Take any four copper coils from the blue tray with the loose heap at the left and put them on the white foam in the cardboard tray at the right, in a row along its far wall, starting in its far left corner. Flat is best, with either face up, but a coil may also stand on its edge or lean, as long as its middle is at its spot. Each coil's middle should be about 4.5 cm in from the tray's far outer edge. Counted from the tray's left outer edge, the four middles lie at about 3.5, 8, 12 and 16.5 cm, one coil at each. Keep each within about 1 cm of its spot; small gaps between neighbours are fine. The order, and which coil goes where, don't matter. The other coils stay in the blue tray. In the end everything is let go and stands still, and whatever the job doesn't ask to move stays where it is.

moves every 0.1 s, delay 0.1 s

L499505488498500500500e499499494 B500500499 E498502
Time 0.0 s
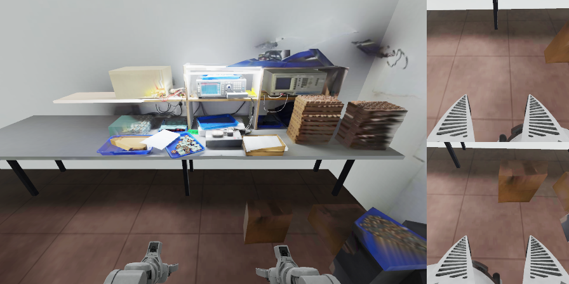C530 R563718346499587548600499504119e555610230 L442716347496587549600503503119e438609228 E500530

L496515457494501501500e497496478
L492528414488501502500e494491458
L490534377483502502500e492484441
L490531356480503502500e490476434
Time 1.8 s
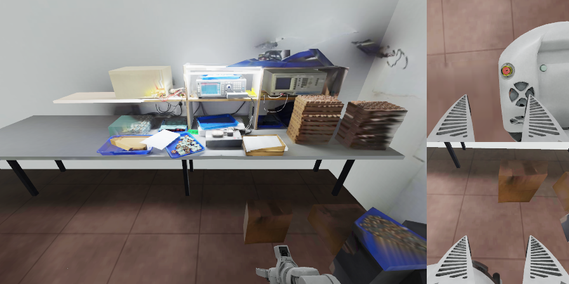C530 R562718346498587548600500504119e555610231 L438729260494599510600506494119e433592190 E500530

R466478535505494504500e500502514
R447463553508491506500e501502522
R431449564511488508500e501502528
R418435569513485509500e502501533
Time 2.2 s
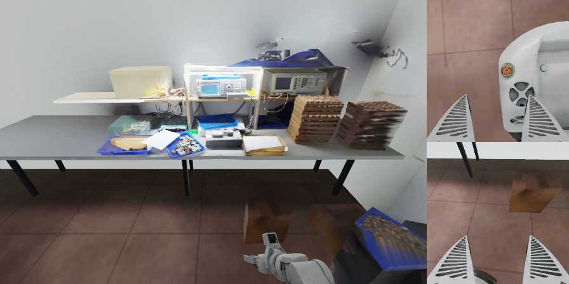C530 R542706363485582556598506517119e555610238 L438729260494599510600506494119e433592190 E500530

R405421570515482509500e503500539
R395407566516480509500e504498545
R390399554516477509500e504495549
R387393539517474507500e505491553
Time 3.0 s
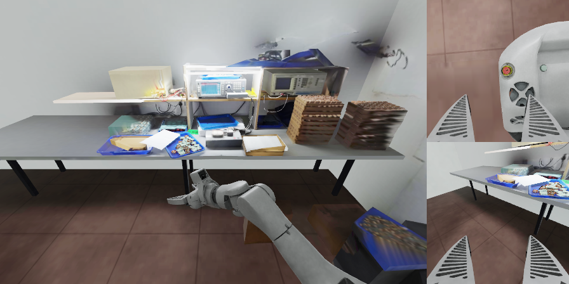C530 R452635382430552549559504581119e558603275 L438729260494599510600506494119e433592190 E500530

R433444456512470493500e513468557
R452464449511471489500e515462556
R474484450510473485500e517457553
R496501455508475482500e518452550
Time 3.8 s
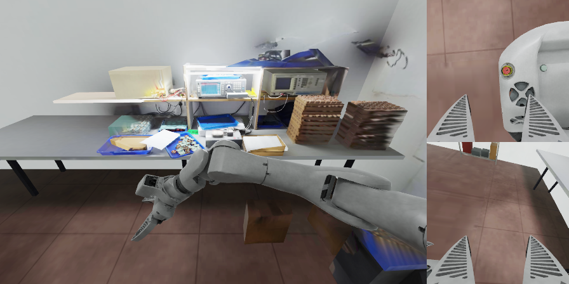C530 R446636342442581505483483597119e571567312 L438729260494599510600506494119e433592190 E500530

R580521507502494476500e523440524
R586513515501497477500e522440518
R590506519500500479500e522441512
R590499521500503481500e523444507
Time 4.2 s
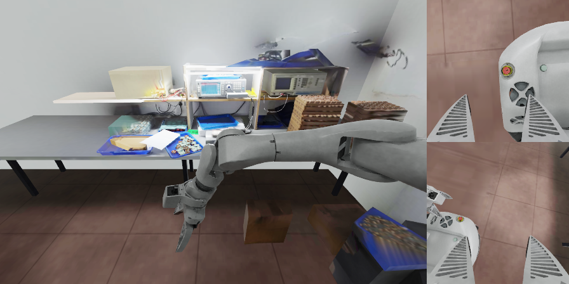C530 R477645344467595502475490596119e579549319 L438729260494599510600506494119e433592190 E500530

R585492520500505483500e520447502
R579487517500506485500e518451499
R572483515499507487500e516456496
R563482512499507489500e514463494
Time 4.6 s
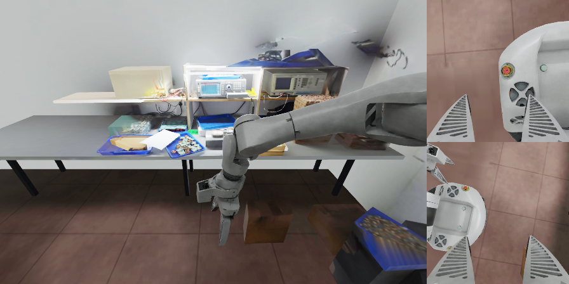C530 R510643349489599501481497598119e586530319 L438729260494599510600506494119e433592190 E500530

R553482510500507491500e512469494
R542485506499506494500e510475494
R529488504499505496500e507482495
R515491503500503498500e504489497
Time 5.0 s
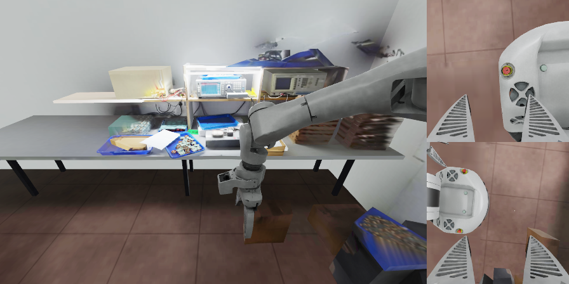C530 R527638352499600500488500599119e590521317 L438729260494599510600506494119e433592190 E500530

R506496502e501495499
R503499500
hold
hold
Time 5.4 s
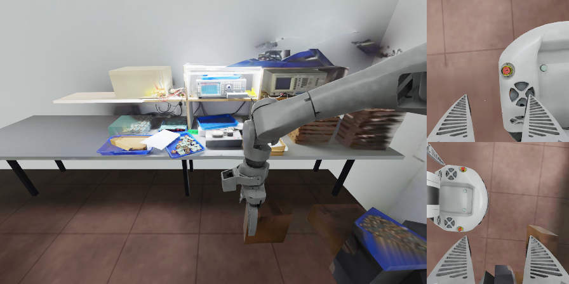C530 R529637352500600501490499599119e591519318 L438729260494599510600506494119e433592191 E500530

hold
B505501500
B510503500
B514504500
B518505501
B520506501
B521507501
B521507500
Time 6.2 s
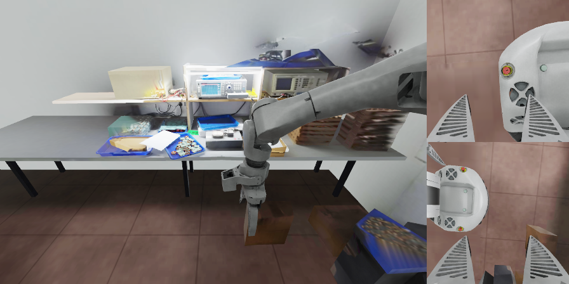C530 R530638355500600501492499600119e592519318 L438730264495599510600506492119e432593195 E500530

B521508500
B521508500
B521508501
B521508501
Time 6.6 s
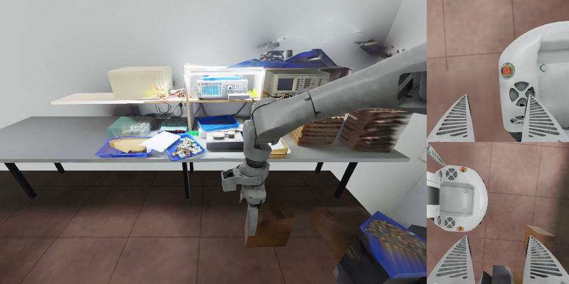C530 R534635353500600501491499600119e596517317 L442727263494599510600506493119e436591193 E500530

B522507501
B522507500
B522507500
B521507501
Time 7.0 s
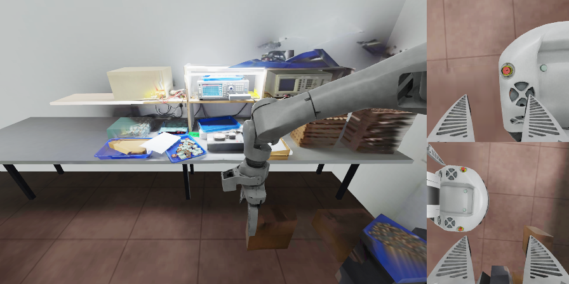C530 R531635353500600501492499600119e593517317 L439727263495599510600506492119e432591194 E500530

B521508501
B521508501
B521508501
B521508501
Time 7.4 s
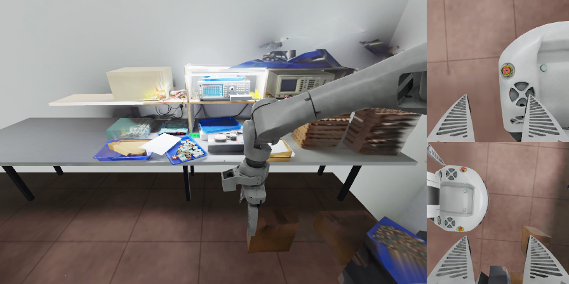C530 R529638353500600501492499600119e591519316 L437730262495599510600506492119e430593193 E500530

B521508501
B521507501
B521507501
B521507501
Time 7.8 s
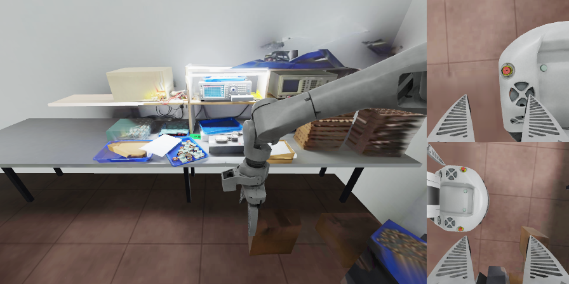C530 R528637355500600501492499600119e590519318 L436729264495599510599506492119e429592195 E500530

B522507501
B522508501
B522508501
B521508501
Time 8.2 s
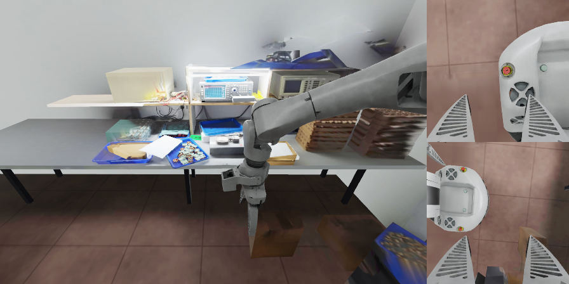C530 R527639351500600501493499600119e588520314 L434731262495599510599506491119e426594193 E500530

B521508501
B521508501
B521507501
B521507501
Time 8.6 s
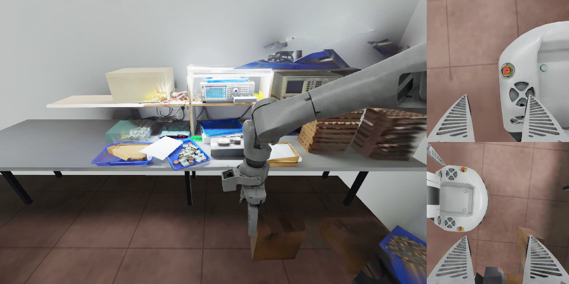C529 R532636355500600501493499600119e593518318 L439729266495599510599506491119e432592196 E500530

B521507501
B521507501
B521508501
B521508501
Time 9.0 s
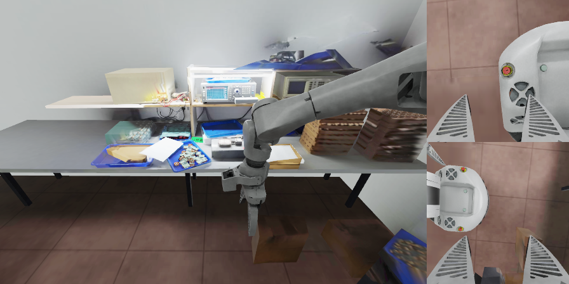C530 R527637351500600501492499600119e588519314 L434730261495599510600506492119e428593191 E500530

B522508501
B522508501
B522508501
B522507501
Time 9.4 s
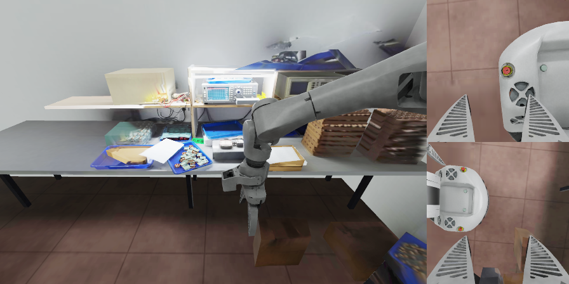C529 R530635351500600501492499600119e591517314 L437727262495599510599506492119e430591192 E500530

B521507501
B521507501
B521507501
B521508501
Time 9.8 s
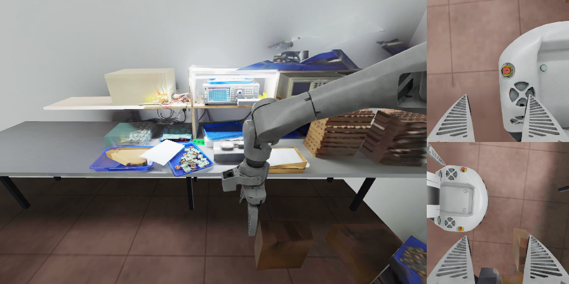C530 R534633352500600501493499600119e595515315 L441726263495599510599506491119e433589193 E500530

B521508501
B521508501
B521508501
B521508501
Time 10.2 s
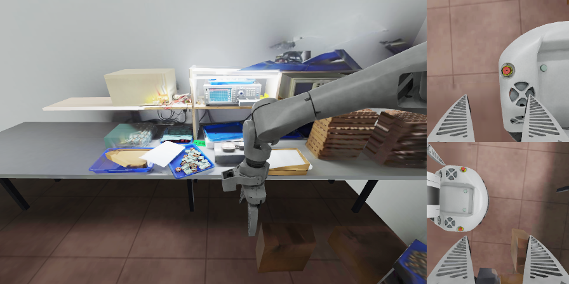C529 R530636353500600501493499600119e591518316 L437729264495599510599506491119e429592194 E500530

B521507501
B521507501
B521507501
B522507501
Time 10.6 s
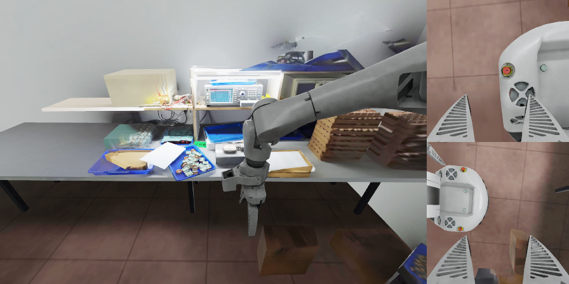C529 R528639354500600501492499600119e590521318 L436731264495599510600506492119e429595195 E500530

B522508501
B522508501
B521508501
B521508501
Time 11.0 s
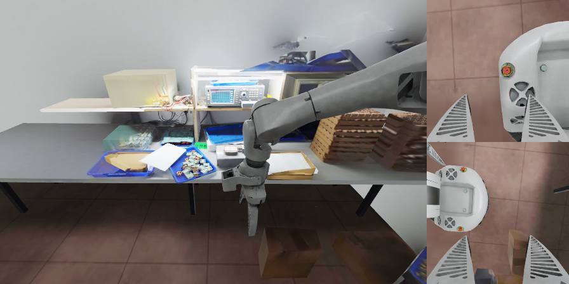C530 R530637352500600501491499600119e592519316 L438729262494599510600506493119e432593192 E500530

B521508501
B521507501
B521507501
B521507501
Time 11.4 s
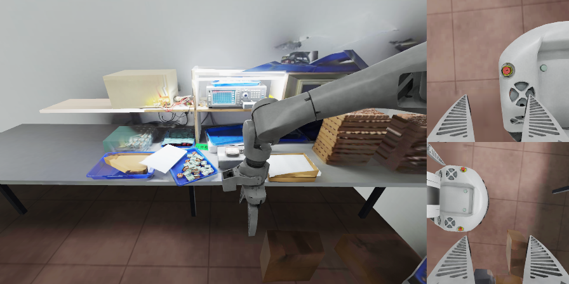C530 R529637352500600501491499600119e591518316 L437729262494599510600506493119e431592192 E500530

B521507501
B521508501
B521508501
B522508501
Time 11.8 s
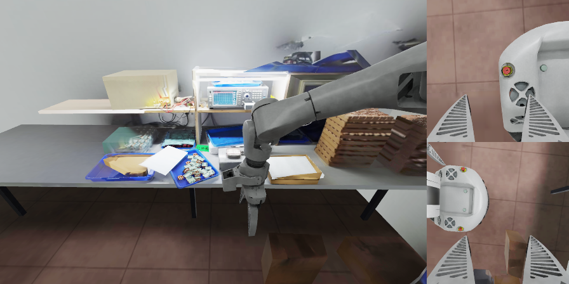C530 R528638349500600501492499600119e590520313 L436731259494599510600506492119e430594189 E500530

B522508501
B522508501
B521507501
B521507501
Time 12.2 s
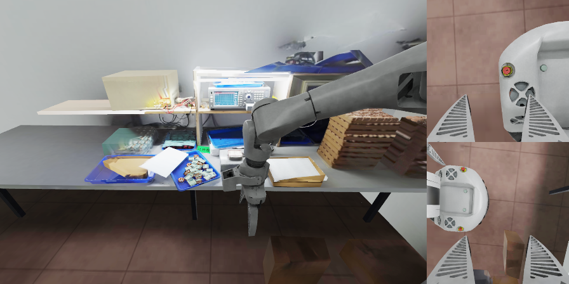C530 R529638353500600501492499600119e591519316 L436730262495599510600506492119e430593193 E500530

B521507501
B521507501
B521508501
B521508501
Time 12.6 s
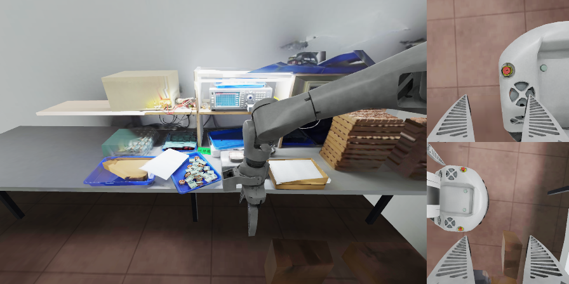C530 R530637354500600501491499600119e592519318 L438729264494599510600506493119e432593194 E500530

B521508501
B521508501
B522508501
B522507501
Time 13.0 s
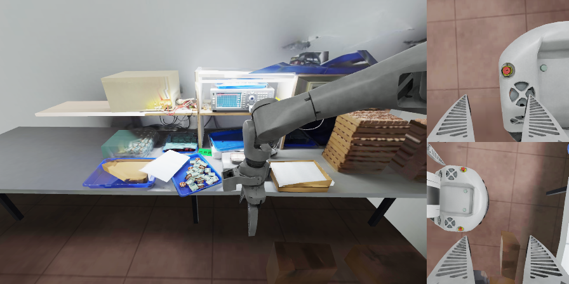C529 R532637355500600501492500600119e593518319 L439729266495599510599506492119e432592196 E500530

B522507501
B522507501
B521508501
B521508501
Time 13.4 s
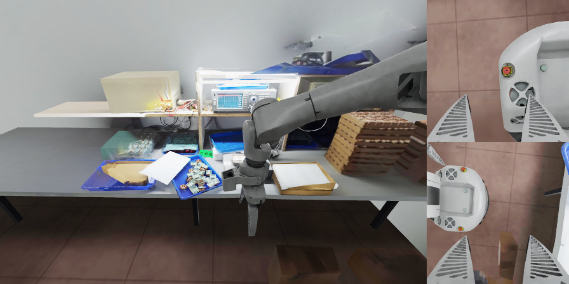C530 R528638354500600501492500600119e589519318 L435730264495599510599506492119e429593195 E500530

B521508501
B521508501
B521507501
B521507501
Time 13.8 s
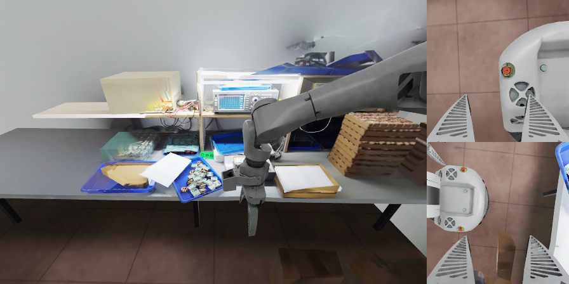C530 R529639352500600501491500600119e592520316 L438731262494599510600506493119e432594192 E500530

B521507501
B521507501
B521508501
B522508501
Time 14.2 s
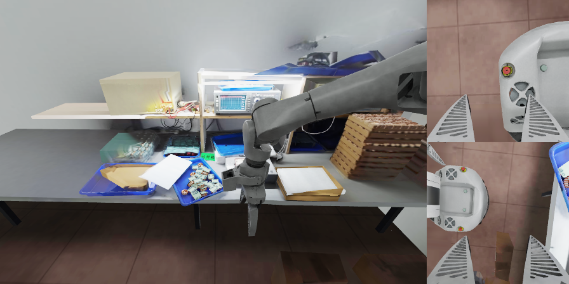C529 R528635351500600500494500600119e589516313 L434727263495599510599506490119e426590193 E500530

B522508501
B522508501
B522508501
B521507501
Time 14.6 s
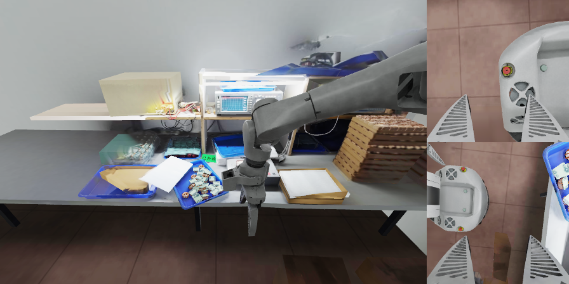C530 R529637351500600500492500600119e591519314 L437730261495599510599506492119e430593192 E500530

B521507501
B521507501
B521507501
B521508501
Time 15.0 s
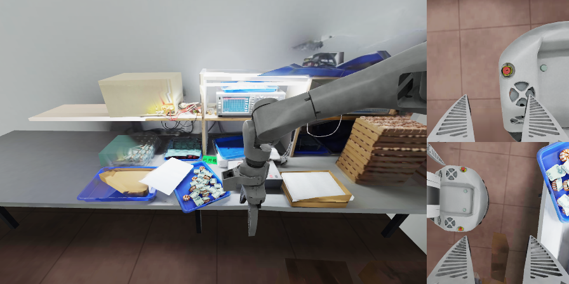C529 R528637353500600500491500600119e590519317 L436729262494599510600506493119e430593193 E500530

B521508501
B521508501
B521508501
B521507501
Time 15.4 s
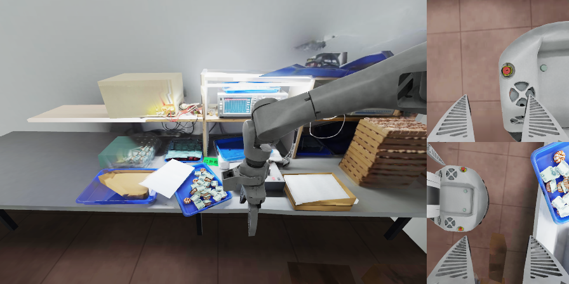C531 R528638352500600500492500600119e590520315 L436730261494599510600506493119e430593192 E500530

B521507501
B521507501
B522508501
B522508501
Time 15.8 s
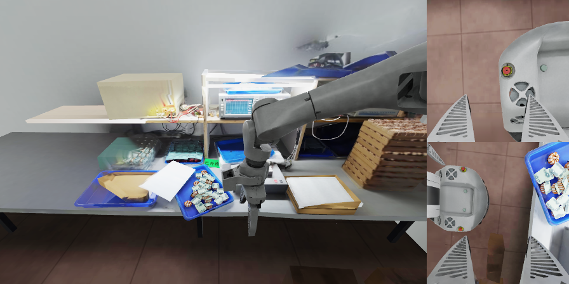C530 R530637355500600500491500600119e592518319 L438729263494599510600506493119e433592194 E500530

B522508501
B522508501
B521507501
B521507502
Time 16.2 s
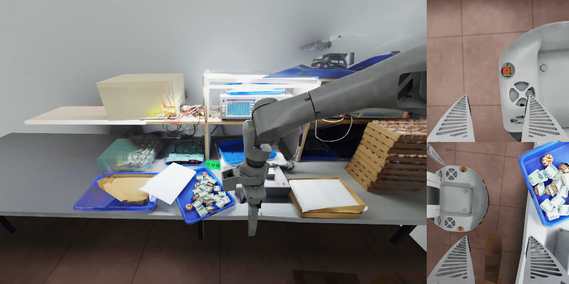C529 R530641349500600500492500600119e592523312 L438733259495599510599506492119e431597189 E500530

B521507501
B521508501
B521508501
B521508501
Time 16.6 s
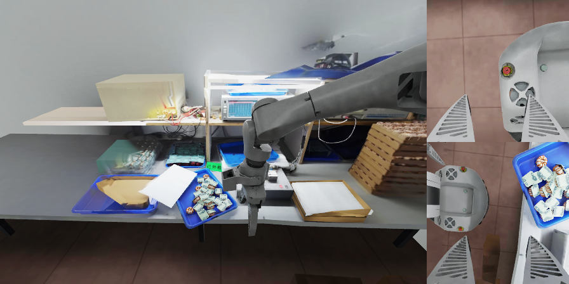C529 R530639350500600500491500600119e592520314 L438731260494599510600506493119e432594190 E500530

B521508501
B521507501
B521507501
B522507501
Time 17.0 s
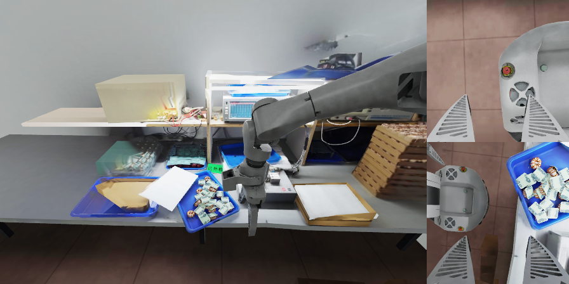C529 R532634354500600500492500600119e594516317 L439727264495599510599506492119e433590194 E500530

B522507501
B522508501
B521508501
B521508501
